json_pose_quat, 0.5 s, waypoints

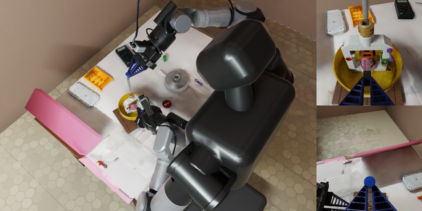R 442 2 328, 22 84 -50, 97 -25 2, 8. L 384 24 132, 84 -22 -49, -25 -97 0, 11. Camera -42 415 1153, 32 -39 -86, -78 -62 -1
{"right": {"position": [0.442, 0.002, 0.328], "rotation": [0.302, -0.681, -0.534, -0.400], "gripper": 0.008}, "left": {"position": [0.384, 0.024, 0.132], "rotation": [0.065, 0.857, -0.108, 0.500], "gripper": 0.011}}

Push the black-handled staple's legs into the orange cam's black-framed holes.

{"right": {"position": [0.440, 0.003, 0.314], "rotation": [0.303, -0.680, -0.536, -0.400], "gripper": 0.000}, "left": {"rotation": [0.065, 0.857, -0.107, 0.500], "gripper": 0.000}}
